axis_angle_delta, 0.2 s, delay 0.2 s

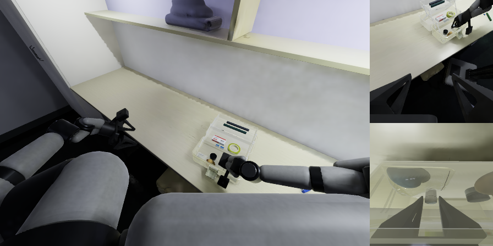R 422 -173 31, 45 -28 -85, 53 85 0, 34. L 462 292 200, 22 -71 -67, -94 -33 4, 90. Base. Camera 62 58 683, 71 1 -71, 1 -100 0

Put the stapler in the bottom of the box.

right position: 0.1 0.3 0.5; rotation: 0.72 -0.67 0.17 0.9; gripper: 3.5
left rotation: -0.46 0.87 0.19 0.1
base: 0.0 0.0 0.0
